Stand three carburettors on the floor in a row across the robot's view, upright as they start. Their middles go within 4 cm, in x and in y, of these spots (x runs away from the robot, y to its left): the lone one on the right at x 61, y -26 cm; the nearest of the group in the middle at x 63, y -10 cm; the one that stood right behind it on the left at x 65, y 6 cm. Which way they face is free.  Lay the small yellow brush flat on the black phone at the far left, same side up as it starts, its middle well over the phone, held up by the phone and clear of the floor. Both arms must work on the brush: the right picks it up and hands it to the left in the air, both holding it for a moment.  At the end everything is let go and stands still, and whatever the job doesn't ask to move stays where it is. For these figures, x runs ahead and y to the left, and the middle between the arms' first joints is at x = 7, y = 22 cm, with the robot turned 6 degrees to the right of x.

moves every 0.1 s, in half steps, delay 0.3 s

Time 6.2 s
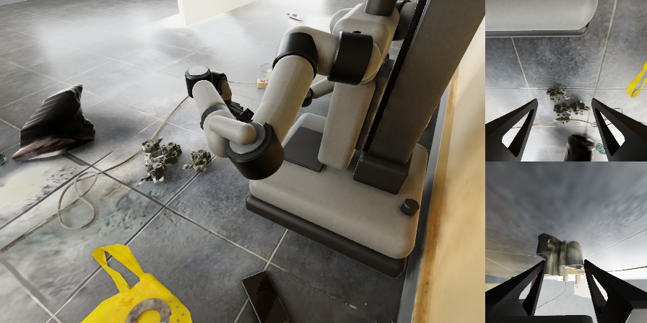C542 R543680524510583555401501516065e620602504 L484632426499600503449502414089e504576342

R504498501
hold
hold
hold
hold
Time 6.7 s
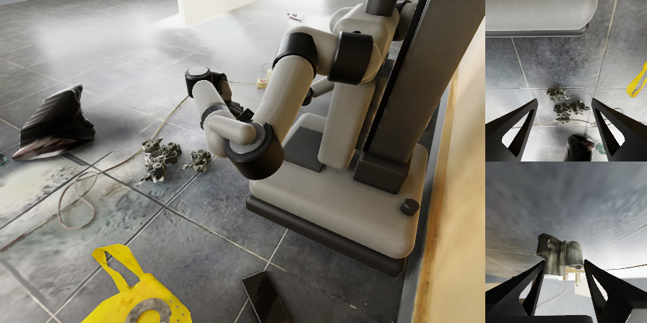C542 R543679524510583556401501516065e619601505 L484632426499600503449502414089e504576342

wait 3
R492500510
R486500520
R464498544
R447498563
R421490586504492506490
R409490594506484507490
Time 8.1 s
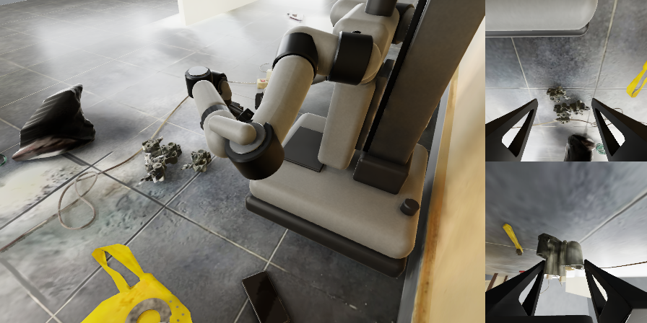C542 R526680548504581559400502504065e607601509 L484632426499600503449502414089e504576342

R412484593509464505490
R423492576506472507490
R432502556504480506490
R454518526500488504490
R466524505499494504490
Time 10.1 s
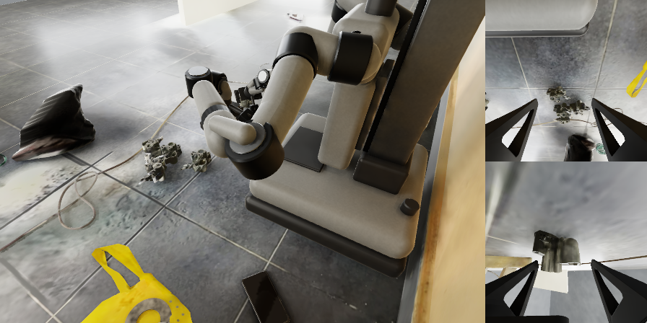C542 R501686579478575562406500466089e575599508 L484632426499600503449502414089e504576342

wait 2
R503496497 L492502499501492498500
R503490497 L482504497501482498500
R507480492 L463508495500460494500e496466492
R516474487 L453512493502444490500e495454492
R520454475 L438510488501428492500
R526438471500498496500 L438510490501418492500
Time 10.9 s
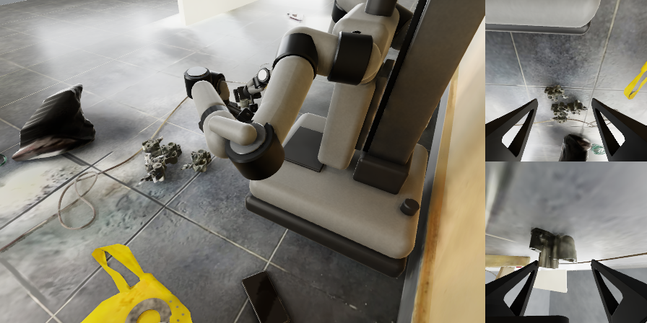C542 R500684578476575562406499465089e577598509 L482633426500600503457503410089e504576341

R517440459500492496500 L448514489500414487500
R512452451498490493500 L455516490501414485500e499482497
R492476418495484490500 L454512491502414488495e497486501
R475490395493480489500 L450508492502414490495
R462500384491476490500 L450504496502414490494
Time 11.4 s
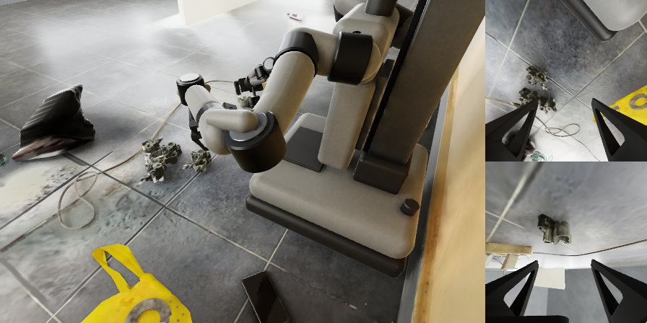C542 R501669570474576560408499462089e591594514 L468636424507600507524505403089e504570340

R454502383491472490500 L455506500504414489500
R449500385491470490500 L458506504515418495500e499520508
R443496383493470491500 L460510504523420502500e504518500
R443494385493468491495 L456510498525418507495
R444496381491466490495 L457512495526418510495
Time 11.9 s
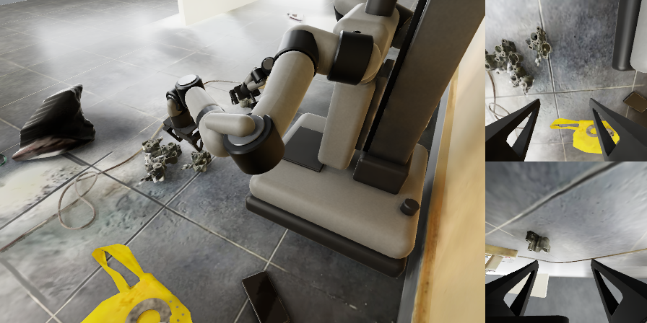C542 R496669547471581551416504446089e593593515 L457638421508599513581501442082e504572341

R444496385493466491493 L466518500529422509494
R445496390493468491500 L468524499531422507500
R448500389493468491500 L463520501533420508500
R444500385493468491500 L460516504534418506500
R444498381493468491495 L454516504534418506500
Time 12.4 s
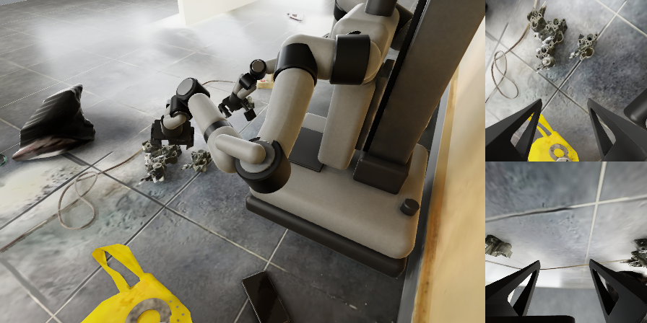C542 R482669517466588533436504423083e582595512 L444639420483593532598514512075e508585342

R443496378490470492495 L446514497533416510500
R441496378491472495494 L448516498529426509500
R441496378493474495500 L452518502528436504500e534548638
R448496387493478495500 L461510501520456503500
R453494397495482496500 L471500504513472505500
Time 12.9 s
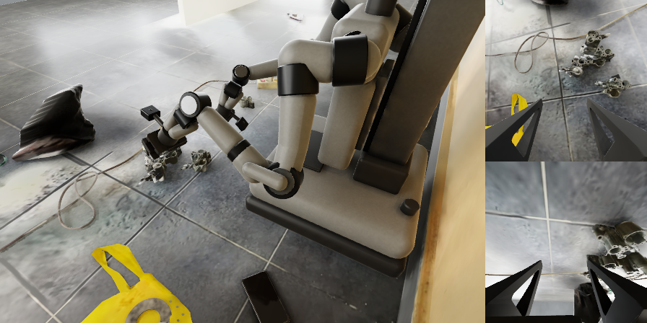C542 R470671486468593516461503408076e564597502 L430643418447579530559509580074e523619368

R468496432498488499500 L483498504506488502500
R479496454498492499500 L492498499
R491498479 L496498499
R497500497 L497498497
hold
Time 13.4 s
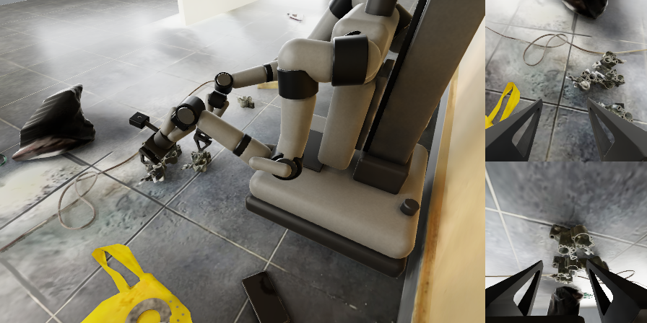C542 R460671464470595507475499403073e550596490 L424645418438575523534500594074e528624387

hold
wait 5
R494512504503500510500
R486524508505498521500
R485542507506498536500
R488558508509498546500
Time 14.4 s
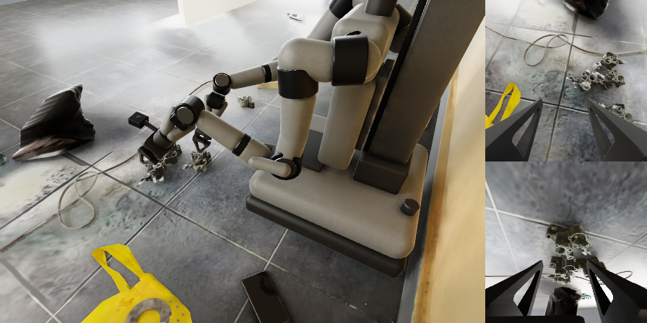C542 R459671462470595507476500403073e548595489 L423645418438575522533500594074e527624388

R500556506505500527500
R504544501500500506500e494496493
R495522502e478478496
R484502496
R489496496499502504460
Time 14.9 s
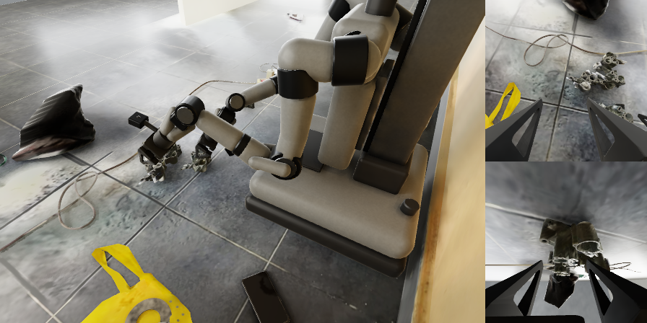C542 R455681464446583513479501402073e555602489 L423645418437575522533500594074e527624388

R498500495497502501460
R501500498497502501460
R501502498499502502460
R501502498499502502460
R501500498497502501460
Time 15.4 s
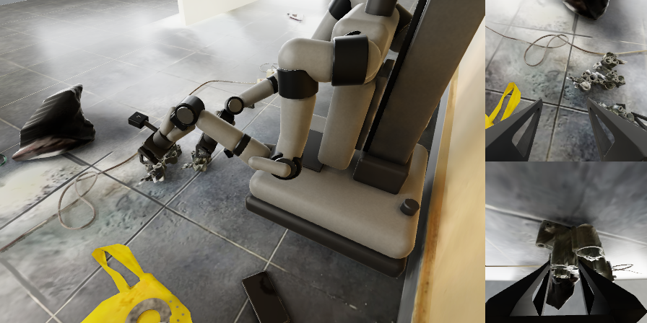C542 R454683464446583513479501402044e552599488 L423645418437575522533500594074e527624388

R500492500
R500486500
R500468500e497476520
R498450499e498468527
R489442507
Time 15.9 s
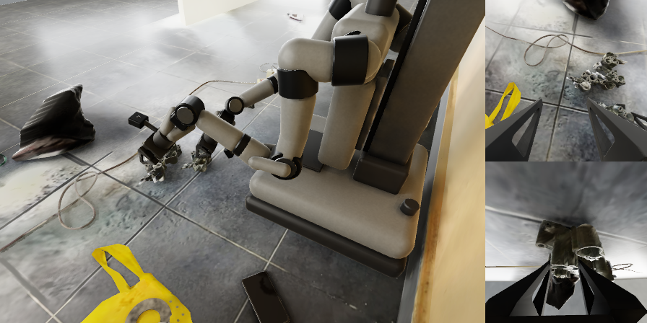C542 R454683464445583512478500402044e552599489 L423645418437575522533500594074e527624388

R482442508504500506490
R492470504
R497488501
R499494504
R497492501
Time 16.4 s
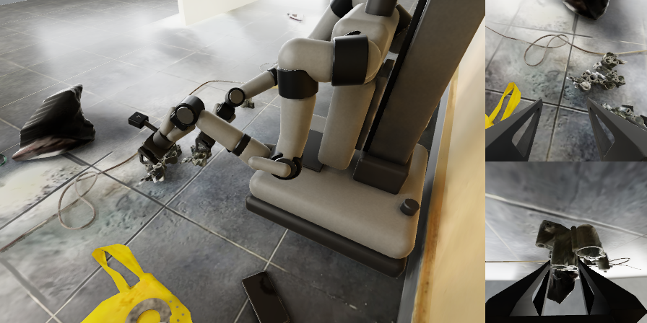C542 R454675464445583512478500402044e553595493 L423645418437575522533500594074e527624388

R496492500
R496492500
R494492498
R497496497
hold
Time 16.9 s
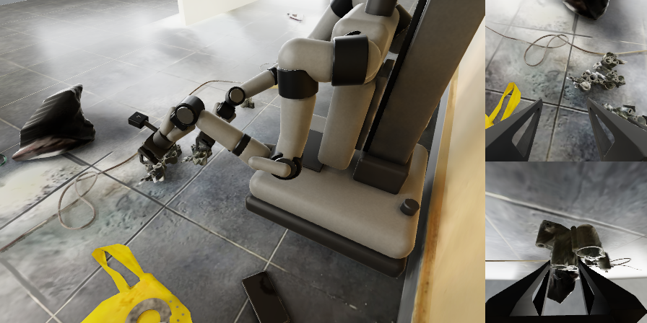C542 R455674465446583513478501402044e553595494 L423645418437575522533500594074e527624388

hold
R503498510
R507500522
R516500555500502500490
R526504584498506499490
R535504618500516500490
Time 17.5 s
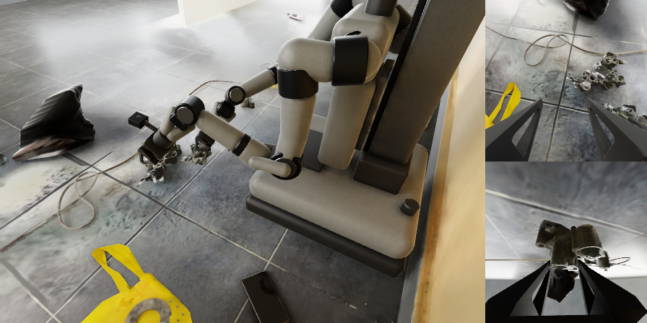C542 R454673465445583513478501402044e554594495 L423645418437575522533500594074e527624388

R537502629500522500490
R537500631500528500490 L502502511
R535498630499532502490 L504506523
R535496630501536503490 L511512557502504501500
R539500632502538501490 L514514582503506503500
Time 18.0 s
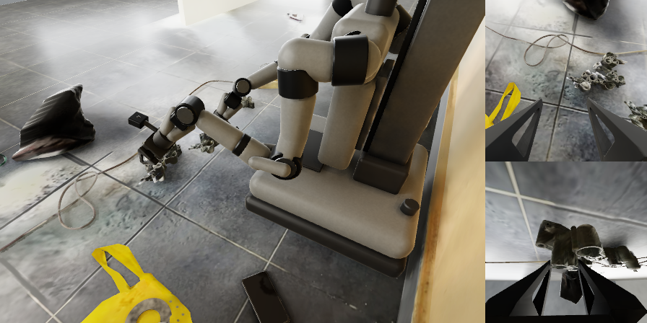C542 R462674486448584518469501405044e561592503 L423645418437575522533500594074e527624388

R544506627500536500490 L520520606503508503500
R545506626500536500490 L521524615501508503500
R547506631500538500490e531504514 L523526622504508501500
R544506634500538500490e526506512 L523524622503508503500
R548510629501532498490 L518518611503508503500
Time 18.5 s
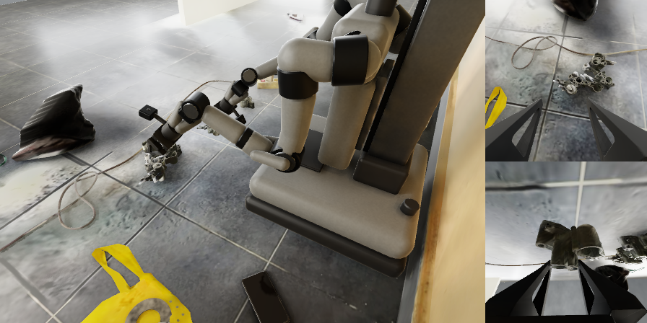C542 R469673513453583530446500416044e569589510 L426647432437574524536501593074e529625395

R552514619501528496490 L519516605503508503500
R540524594501520498490 L506528581503506503500e513486556
R527534572499514502490 L499542570503506503500e510486553
R516540538499508502490 L494562555504506500500
R504538512 L490576539503506499500
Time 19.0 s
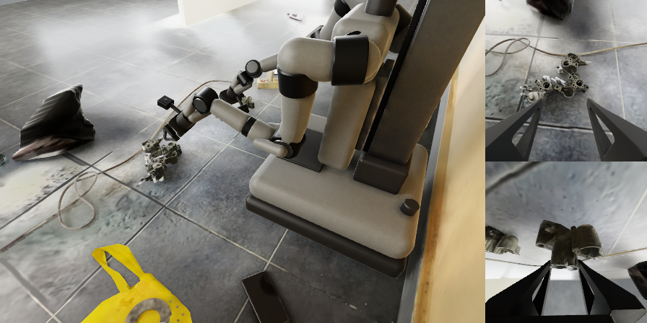C542 R479674544465583542424501435044e573589512 L431655462437572528542501591074e531622408

R497528501 L485556518
R496518505 L489530517
R500512511 L493504514e501494515
R502510511 L496496511e507496515
R503508510500500500537 L501498509
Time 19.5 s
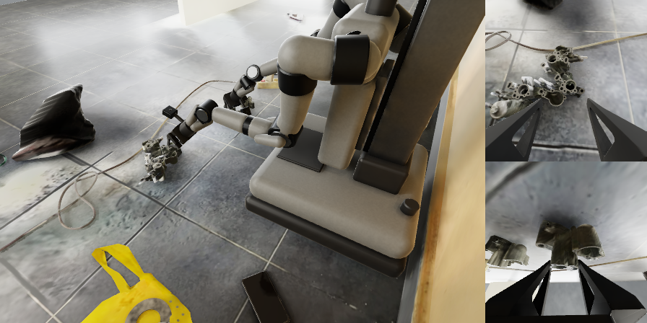C542 R482682550467584543421500439044e570591510 L429671471438572530545501589074e530619415

R504506508500500500537 L502502505
R506506507500500500533
R509506505500500500513
R509508503
R511508506
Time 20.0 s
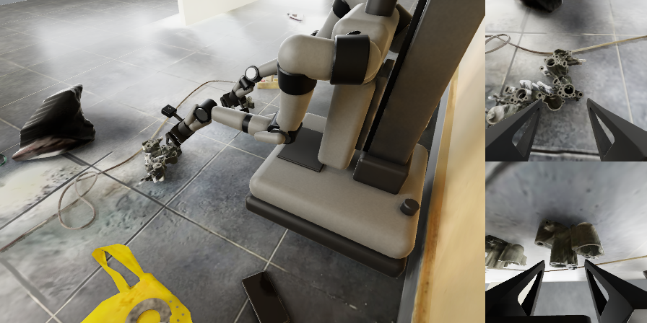C542 R481682551466584544421500439072e568592509 L428671472437571531545501589074e530618418

R509508503
R507506503
R504504501
R504504501
R504504501
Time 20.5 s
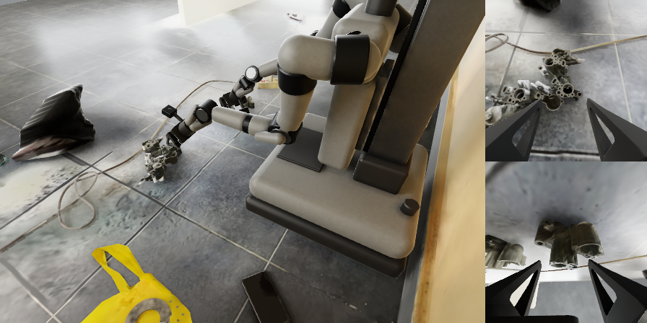C542 R481682551466583543421499439079e568592509 L429671472437571532546500589074e530618418

hold
hold
R503496497 L492510504
R504492495 L484520509
R509478493 L480540514
R512470485 L475546521502502501500
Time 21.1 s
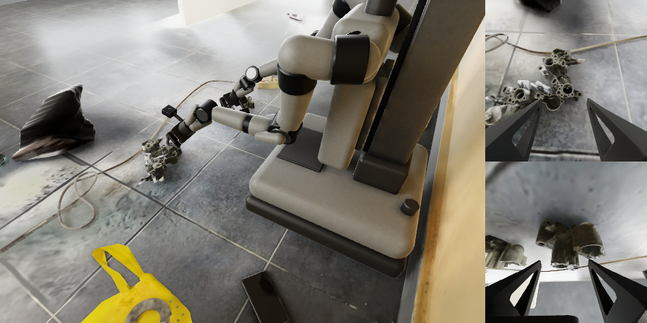C542 R481682552466583543421500439079e569592509 L428671472437571532546500589074e529618418

R521454482500506500500 L481536516
R534444483499512497500 L487522512
R561454486495520496500 L491508512
R581470489493524497500 L492504510
R613498495489534496500 L498502506499500502460
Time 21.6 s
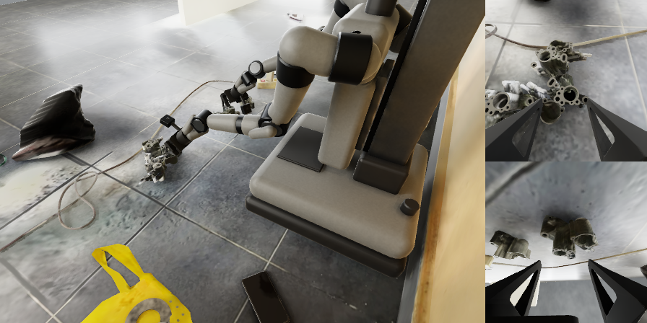C542 R484674549466583543420498440079e577589514 L424682474438571532546500589074e522613420

R631516498484542492500 L499500502498500499460
R637526498482548491490 L499498502500500500460
R633524498481550493490 L501498503500500500460e507498511
R632524494479552492488 L499498502498500499460e507498511
R634524494479552492494 L500496504500500500460
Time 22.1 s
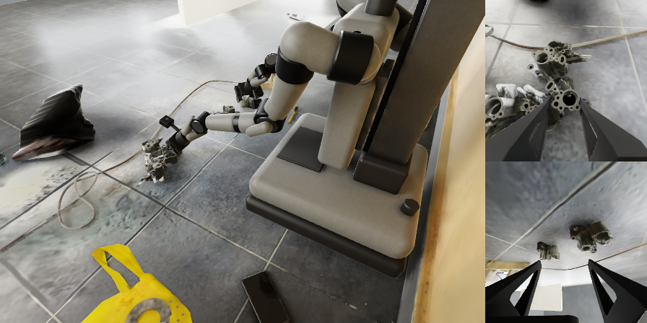C542 R505669547478588543407494465077e595582519 L423684475438571533546499589047e519611421

R632524494479552492490e558470500
R631524493479550492494e551468500
R626530494481546493490 L500494500
R619532495484542496494 L500488500
R589542497488532498491 L499472502
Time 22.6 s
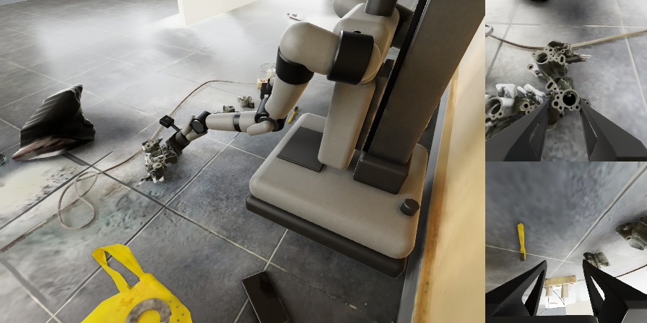C542 R535674546499595532401495511059e609575521 L423684475438571533546500589047e520611422

R563550498492524499494 L496456505
R527546495494516500500 L493436506
R512540492494510498500 L494426504
R495520492496504500500 L496440505
R496508492 L497460503
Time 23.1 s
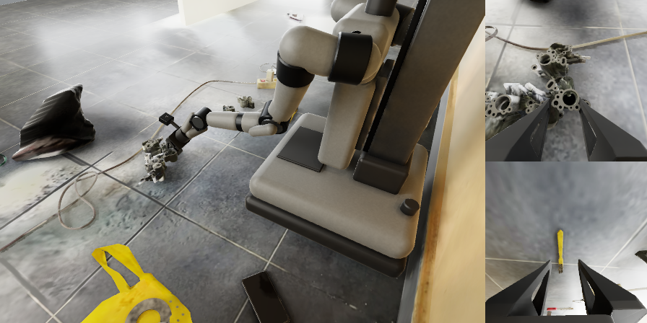C542 R558683546508597521408500538045e615572520 L424679474438572532546500589046e523613422

L499482502
L499492502
L497492503
L494490504
L494490504
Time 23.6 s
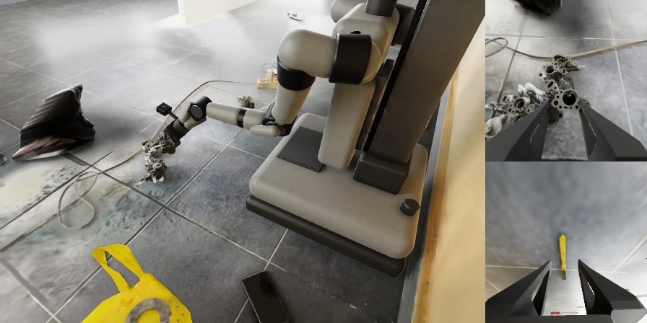C542 R558687546509598519409500541045e615575519 L424670474438572532546500589046e526614422

L494488504
L494490504
L495490502
L497494501
hold
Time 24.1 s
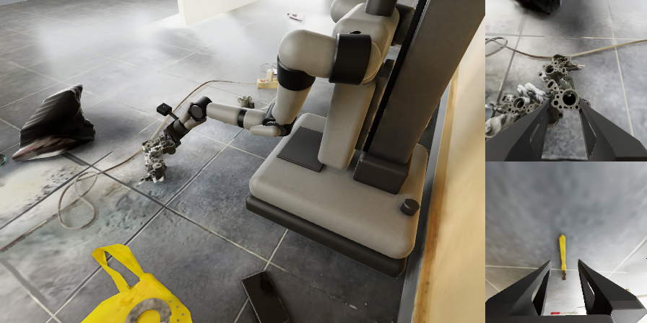C542 R558687546509598519409500541045e615575519 L424670474438572532546500589046e526614422

hold
hold
L511502511
L519502522
L543504552500506500490
L558504568499510502490
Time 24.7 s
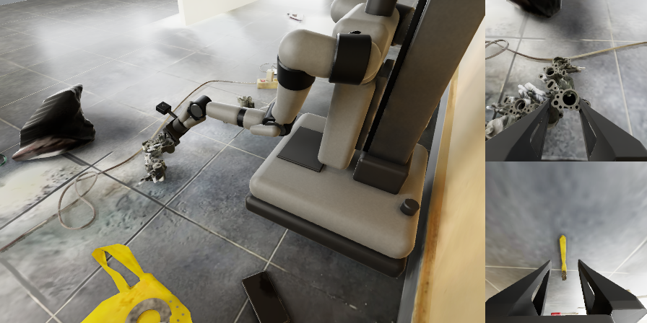C542 R558687545509598519409500541045e615575519 L423669475438571533546500589046e526614422

L578508589500524500490
L585512592499536497490
L587516592497546497490
L587520588496548499490
L578520578496544500490
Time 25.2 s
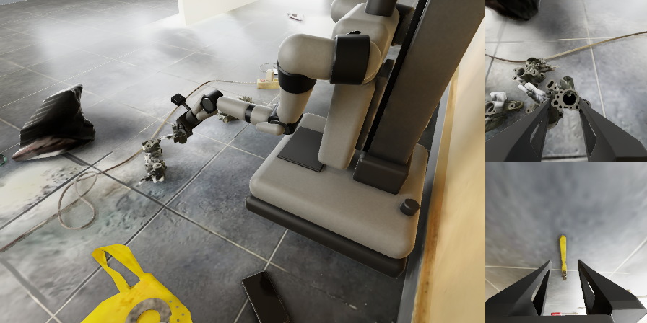C542 R558687545509598519409500541045e615575519 L437668492442570541558499582046e530615424

L569514573497540501490
L547526556499530502490
L533542544499522502490
L518552521498512499490
L511546511499506497490
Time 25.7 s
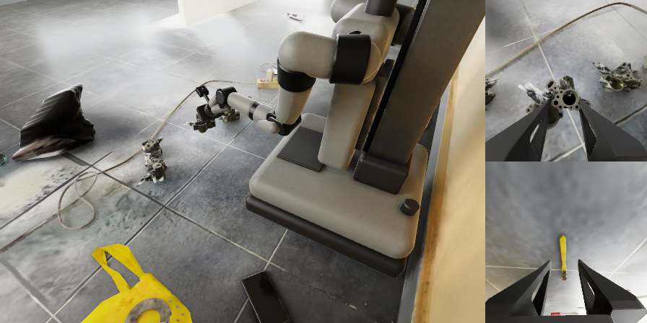C542 R558687545509598519409500541045e615575519 L457671514462571559584499554046e529614424

L500526506
L497510509
L497504507
L498506506
L497506501501498503533
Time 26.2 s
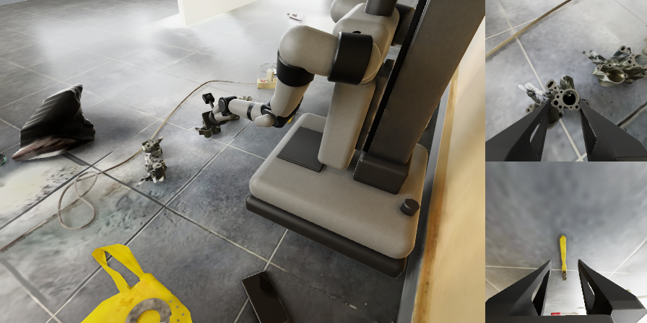C542 R558687545509598519409500541045e615575519 L461683518468572561589499547046e525609427

L496502499499498502533
L499504497500498500530
L501508492498498499510
L503512491
L504516489
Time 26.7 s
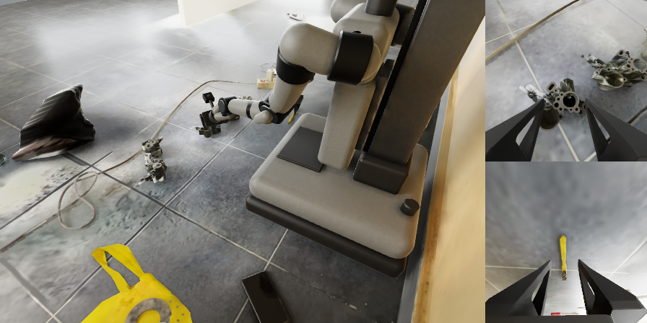C542 R558687545509598519409500541045e615575519 L460682520468571563589499546072e523607429

L504514489
L503512491
L502506494
L500504496
L500504496e493496497
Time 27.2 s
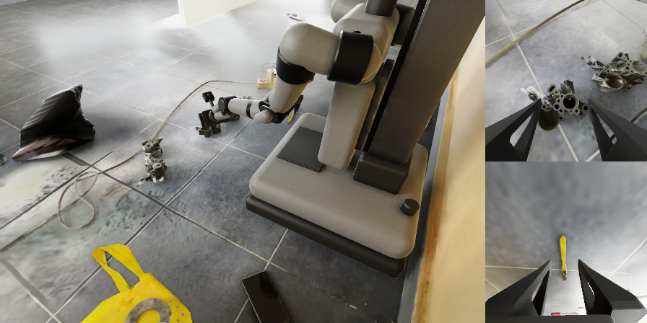C542 R558687545509598519409500541045e615575519 L460682520467570563589500546077e523607429

hold
hold
L497496503
L499496504
hold
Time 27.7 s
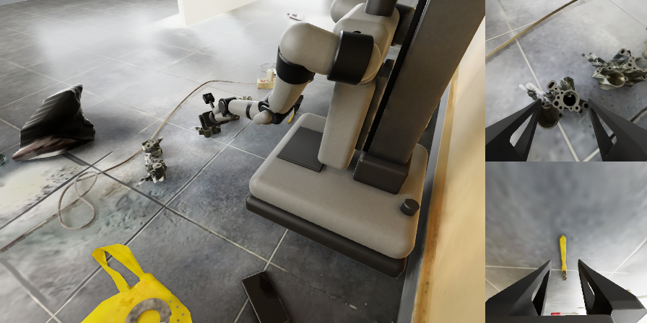C542 R558687545509598519409500541045e615575519 L461683519467571562588499547077e523607428

hold
hold
hold
hold
hold
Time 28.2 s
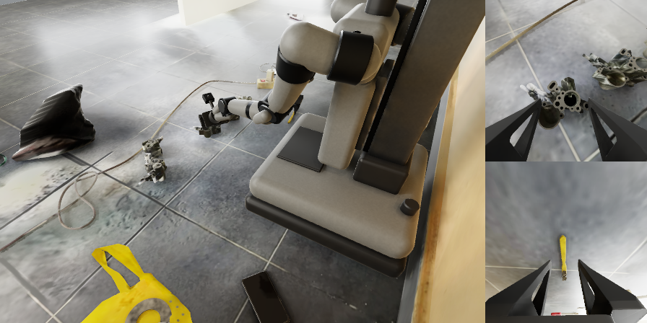C542 R558687545509598519409500541045e615575519 L460683519467571562588500547077e523607429

R501510498 L504490495
R502520494 L507478488
R503534493 L512458468499510504500
R500540494502500501500 L521452450494520504500
R497532497 L524450434491548514500
R493522497 L520450429488572521500
R490512503 L508456420486582527500
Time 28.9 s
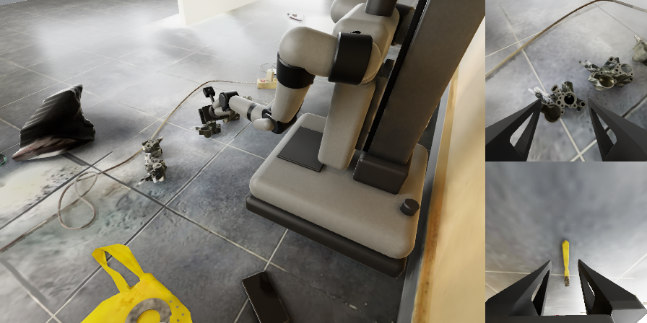C542 R559692544510598518410502543045e614578519 L462673518468570564590502543077e524612420

R492508505 L494454423486580531500
R493504502500498504460 L499452434486582531491
R493502502501498503460 L503456435487584529491
R495500502501498503469 L499456434489582530487
R495500502501498503489 L496458430486582531493
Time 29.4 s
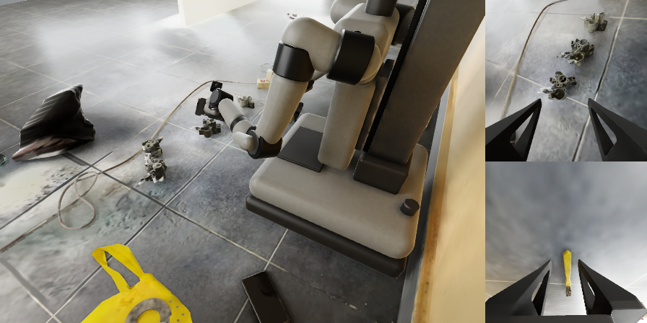C542 R559697544511598518410502543038e614583517 L467660503498571570596522481075e511611393

R495500502501498503490 L502458430486582531489
R495498502501498503490 L499456427487582529493
R497490501 L497454427488572526488
R497482501 L493454431489560524493
R499462502 L495466449492538516500
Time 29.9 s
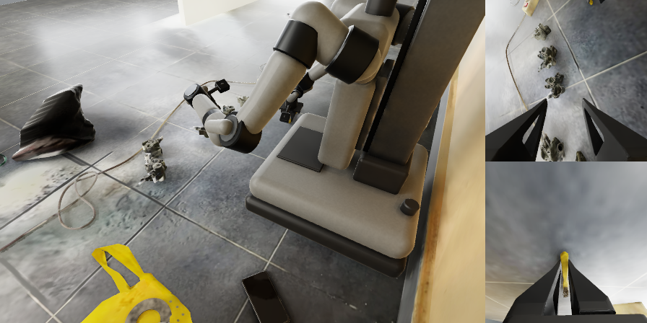C542 R559697544510598518410501543011e614583517 L469648489527579555549538421055e497595381

R500446500 L496478464495520509500
R500450506 L499492478497510503500
R503464510 L500500487
R506482502 L500502496
R503492497
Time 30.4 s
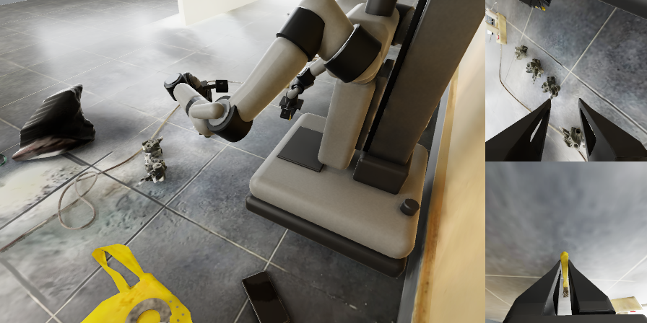C542 R558691543508598518409500542011e615578518 L469640477533586539511538408045e492585379

R504496500
R503496499 L500500496
R503496499
R502496501
R502496501
